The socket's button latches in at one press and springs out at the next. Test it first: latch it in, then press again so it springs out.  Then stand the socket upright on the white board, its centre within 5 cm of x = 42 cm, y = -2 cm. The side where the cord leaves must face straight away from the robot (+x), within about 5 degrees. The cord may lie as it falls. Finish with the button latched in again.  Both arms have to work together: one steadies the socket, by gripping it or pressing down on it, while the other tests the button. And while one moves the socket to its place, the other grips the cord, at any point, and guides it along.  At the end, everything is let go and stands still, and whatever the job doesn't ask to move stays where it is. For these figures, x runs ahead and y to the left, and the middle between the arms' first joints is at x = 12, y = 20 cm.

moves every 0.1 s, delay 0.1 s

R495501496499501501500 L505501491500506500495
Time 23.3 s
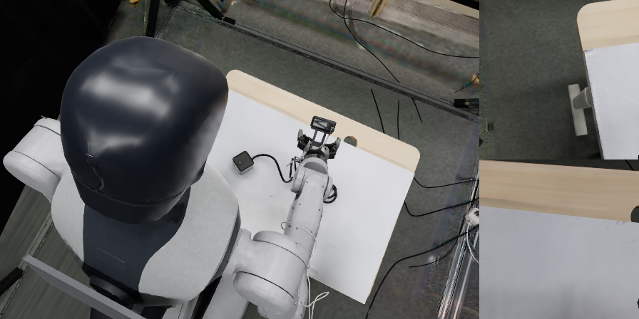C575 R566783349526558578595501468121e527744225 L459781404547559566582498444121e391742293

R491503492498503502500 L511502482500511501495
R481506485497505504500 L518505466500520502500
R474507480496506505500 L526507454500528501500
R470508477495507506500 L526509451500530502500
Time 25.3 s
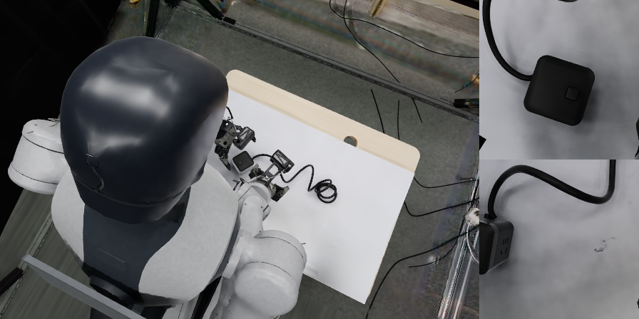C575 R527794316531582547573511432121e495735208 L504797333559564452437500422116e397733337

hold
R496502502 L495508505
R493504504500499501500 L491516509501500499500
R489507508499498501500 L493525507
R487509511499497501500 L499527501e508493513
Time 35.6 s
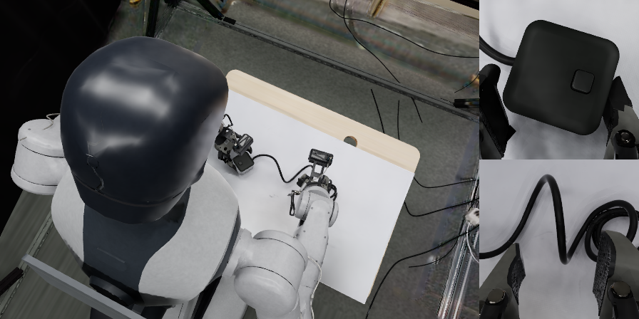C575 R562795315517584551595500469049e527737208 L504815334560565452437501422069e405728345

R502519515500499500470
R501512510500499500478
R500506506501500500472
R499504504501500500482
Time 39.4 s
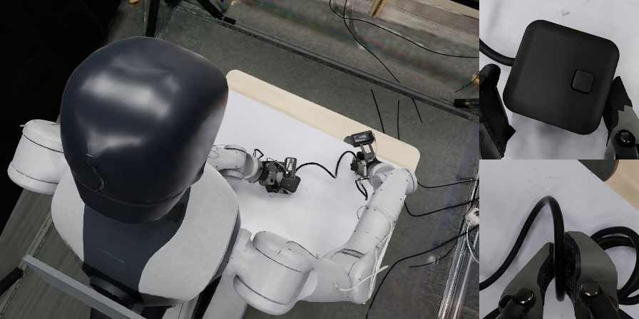C575 R601803334487584553597500523011e564728240 L543815315576565490485501401069e424739321

R500488498500501500531
R501478496500502500511
R492467487500506501540e508485466
R480462479500509502540e506481452
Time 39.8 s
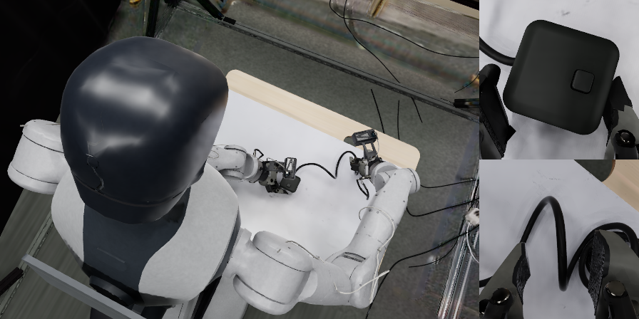C575 R600797334488583554598502520051e564727236 L543815315576565490485501401069e424739321

R463483469499509501540
R451503466500510502540
R440515464499510504533
R441513465499511504518
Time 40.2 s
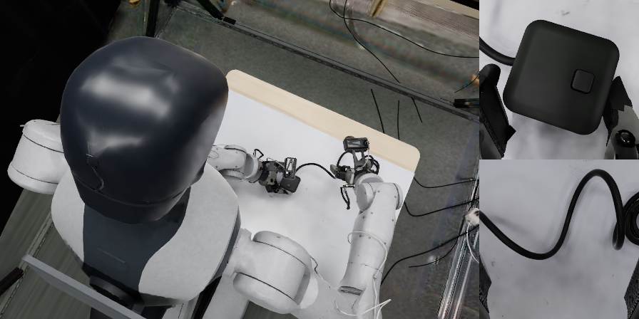C575 R586791323495583556600504503109e561723217 L543815315576565490485501401069e424739321

R441515468500512504506
R443518470500512505500
R457528481500510505500
R471535492500508504500
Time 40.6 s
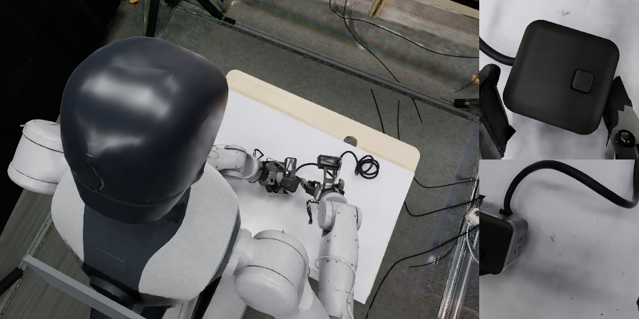C575 R565797312501583556599508486121e549723203 L543815315576565490485501401069e424739321

R483530497500506502500
R490521501500503502500
R497510502
R500503501
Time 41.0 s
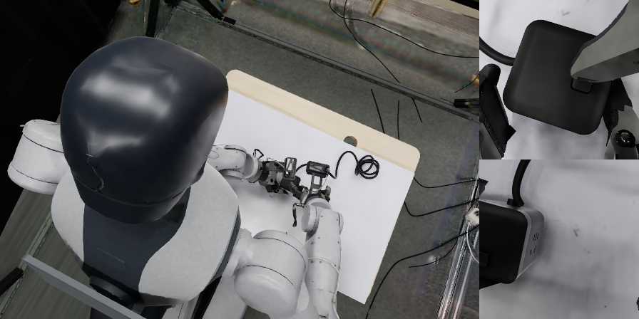C575 R559808311502583556597511480121e542728203 L543815315576565490485501401069e424739321

hold
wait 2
R500503501501501500500
R500507502
R499508501
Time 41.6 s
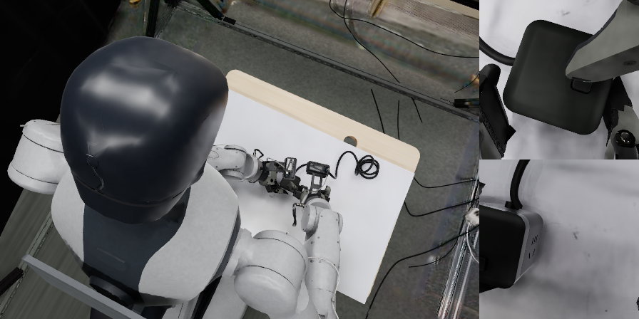C575 R559809311502582557597512479121e542728204 L543815315576565490485501401069e424739321

R499506501
R499506501
R500507499
R500508496
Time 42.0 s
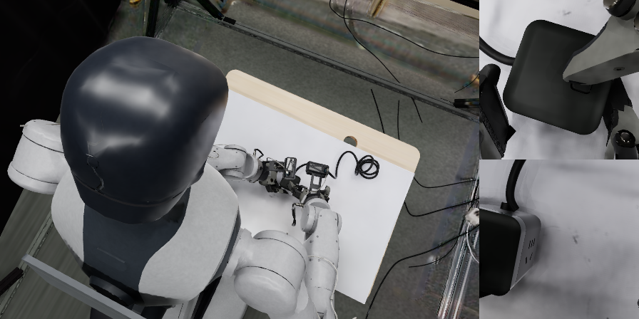C575 R559811312502582557597512479122e541729205 L543815315576565490486501401069e424739321

R500509494
R501510493
R500500500500500500500
R500500500 L500500498
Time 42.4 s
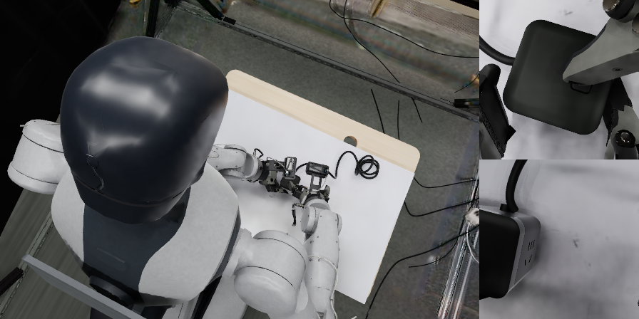C575 R559811312502581559597512480122e541729205 L543815316576565490486501401069e424739321

R500500499 L500500498
L500500498
R499491499 L500500498
R498483499 L500500498
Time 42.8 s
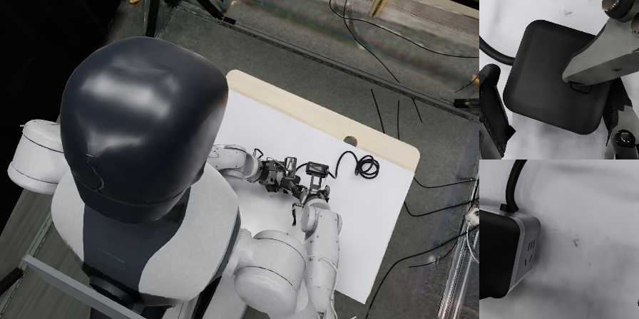C575 R559811312502581558597512480122e541729205 L543815315576565490485501401069e424739321

R499487500
R500496500 L500500502
L500500502
L500500502
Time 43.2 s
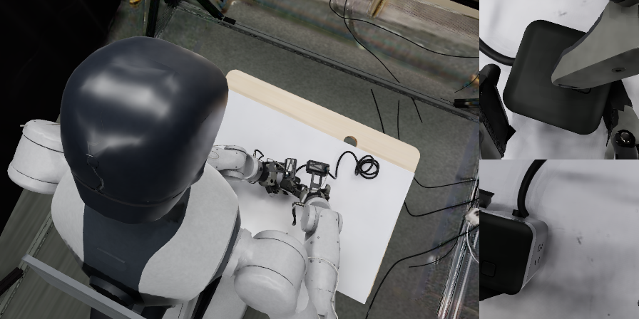C575 R559807312502581558597512480122e542728203 L543815315576565489485501401069e424739321

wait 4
R502495497 L500500501500499500537
R504492495 L500500500500499500537
R508486492 L499500499500500500529
R510481489 L499501500500500500509
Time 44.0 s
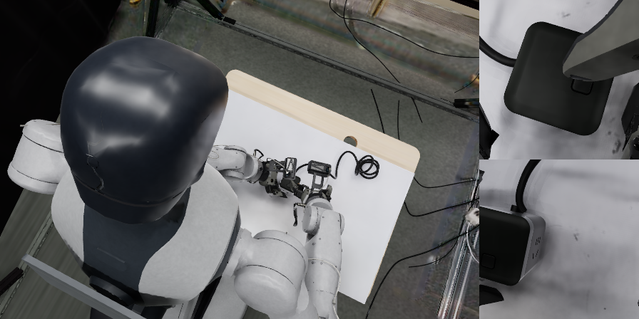C575 R560805311502581558597512479122e542726202 L544815315576564490486501401101e424739321

R511478488 L496491501
R511479488 L492481501
R509482489 L490468502
R508484490 L487461502
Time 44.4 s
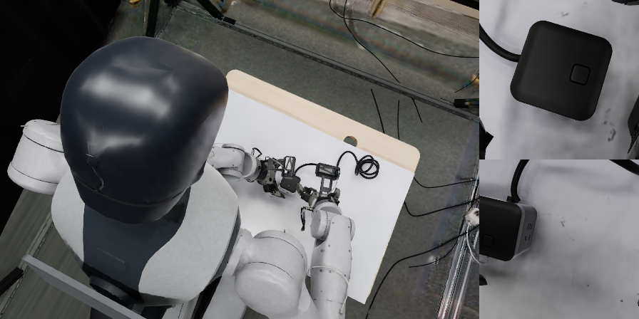C575 R564796307502581558597512479122e544721198 L541810315575565490486501401105e420739322

R505489493 L490466502
R504493495 L493474501
R501497497 L496487500
L499495500
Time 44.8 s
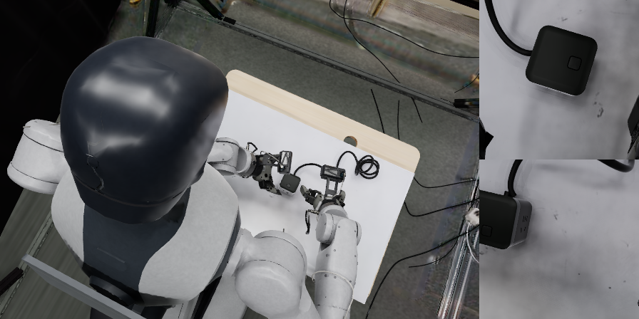C575 R566792305502581558597512479122e544718195 L537798316576565490486501401105e412739325

hold
hold
hold
hold
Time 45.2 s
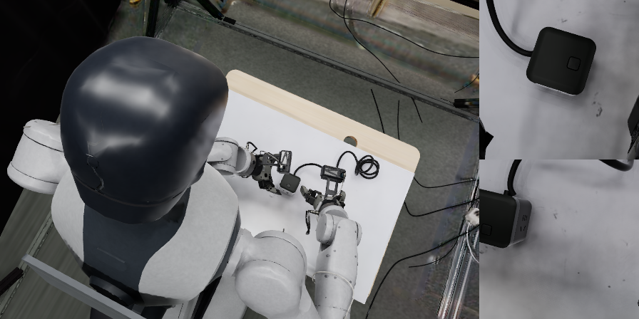C575 R566792304502581558597512480122e544718195 L537797316576564490486501401105e412739325

hold
hold
hold
hold
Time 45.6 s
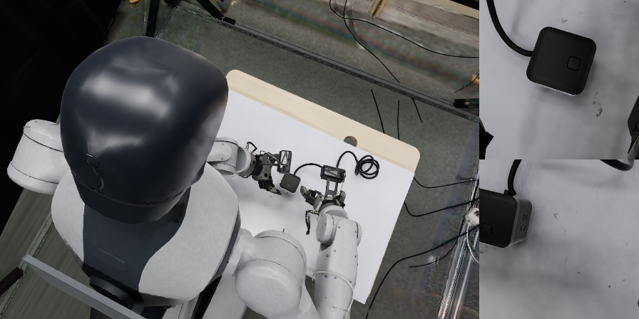C575 R566792304502581558597512480122e544718195 L537797316576564490486501401105e412739325

hold
hold
hold
hold
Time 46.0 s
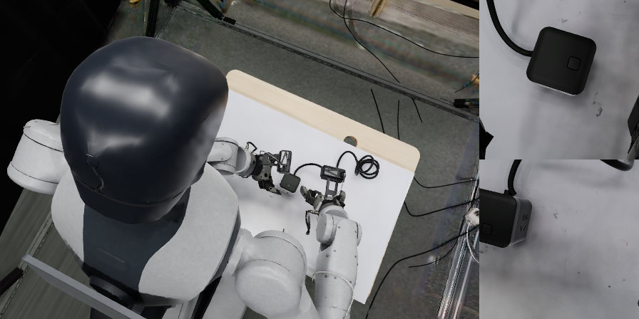C575 R566792304502581558597512480122e544718195 L537797316576564490486501401105e412739325

done
